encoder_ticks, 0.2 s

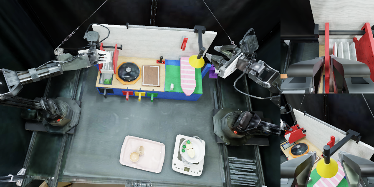R joints -35 -49 32 -18 36 20, 198 -236 416, 68 67 -31, 70 -72 -1, 40. L joints 35 -18 34 41 54 -74, 282 259 214, 66 -2 -75, -2 -100 1, 7. Camera -230 26 990, 38 1 -93, 6 -100 1
1655,1489,2415,1847,2456,2275,40,2442,1847,2435,2516,2660,1210,7

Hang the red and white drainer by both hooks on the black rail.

1661,1499,2426,1828,2457,2291,40,2444,1857,2433,2519,2670,1212,0
